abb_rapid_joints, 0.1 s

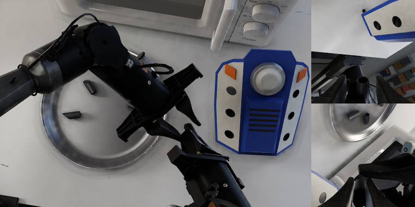R joints 69 65 -23 -84 29 -15, 193 -70 164, 69 45 -57, 13 70 70, 13. L joints -31 106 -72 -55 61 -48, 218 -55 160, -28 -69 -67, 70 -62 35, 33. Camera 83 -32 893, 22 4 -98, 18 -98 0
T_ROB_R: MoveAbsJ [68.7,65.5,-23.1,-84.1,29.3,-14.8], vmax, fine, tool0;
T_ROB_R: g_MoveTo 12.9;
T_ROB_L: MoveAbsJ [-30.8,106.0,-71.5,-54.6,61.1,-48.0], vmax, fine, tool0;
T_ROB_L: g_MoveTo 33.3;

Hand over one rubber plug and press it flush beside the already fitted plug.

T_ROB_R: MoveAbsJ [69.1,65.5,-23.4,-84.3,29.4,-15.2], vmax, fine, tool0;
T_ROB_R: g_MoveTo 7.8;
T_ROB_L: g_MoveTo 33.9;
